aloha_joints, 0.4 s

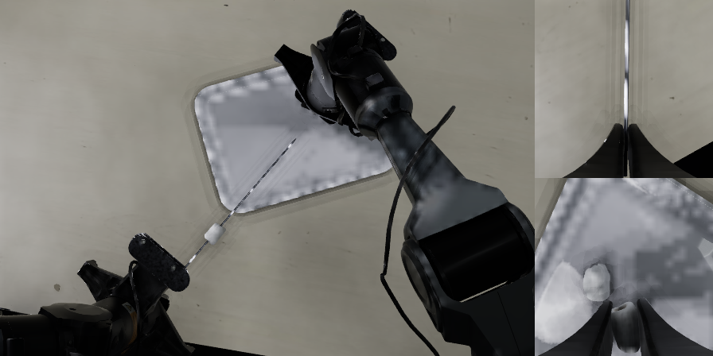R joints 32 127 -93 3 55 62, 390 -49 47, 13 6 -99, -51 -86 -12, 15. L joints -77 75 -22 22 32 -64, 94 119 44, 25 -14 -96, -51 -86 -1, 1. Camera 70 -27 888, 24 4 -97, 16 -99 0
[-1.339, 1.317, -0.379, 0.379, 0.553, -1.117, 0.01, 0.556, 2.218, -1.631, 0.049, 0.952, 1.074, 0.16]

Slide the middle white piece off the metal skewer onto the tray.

[-1.339, 1.317, -0.378, 0.379, 0.553, -1.117, 0.00, 0.506, 2.213, -1.497, 0.054, 0.835, 1.009, 0.08]
